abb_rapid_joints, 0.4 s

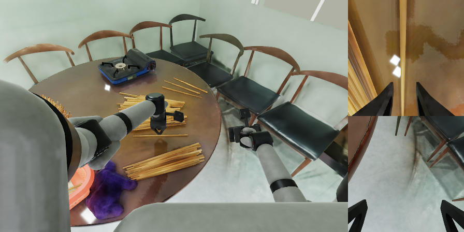R joints 6 13 0 -97 0 40 0, 585 -269 30, 73 -11 -67, 2 -98 18, 89. L joints -35 13 -44 -64 -41 32 -72, 575 118 46, -1 -1 -100, -100 -4 1, 27. Torso joints 699. Base. Camera 64 61 662, 70 -1 -71, -1 -100 1
T_ROB_R: MoveAbsJ [6.5,13.4,-0.3,-97.0,0.3,39.8,0.0], vmax, fine, tool0;
T_ROB_R: g_MoveTo 89.0;
T_ROB_L: MoveAbsJ [-34.8,13.2,-44.2,-64.2,-41.2,31.5,-71.6], vmax, fine, tool0;
T_ROB_L: g_MoveTo 27.0;
Set_torso [699.5];
Set_base [0.0,0.0,0.0];

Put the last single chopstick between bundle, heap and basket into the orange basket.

T_ROB_L: MoveAbsJ [-34.7,13.0,-44.0,-63.8,-41.4,30.8,-71.3], vmax, fine, tool0;
T_ROB_L: g_MoveTo 28.0;
